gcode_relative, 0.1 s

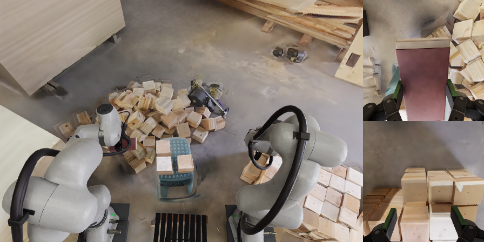R 384 -514 11, -1 1 -100, 86 -50 -1, 90. L 356 298 163, 0 0 -100, 99 11 0, 71. Camera -180 -15 1244, 54 -1 -84, 0 -100 2

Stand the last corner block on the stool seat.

T1 G91 G1 X-0.1 Y-11.6 Z-2.3 A0.0 B0.2 C1.1 S90.8
T2 G91 G1 X0.0 Y0.0 Z0.0 A0.0 B0.0 C0.0 S30.9
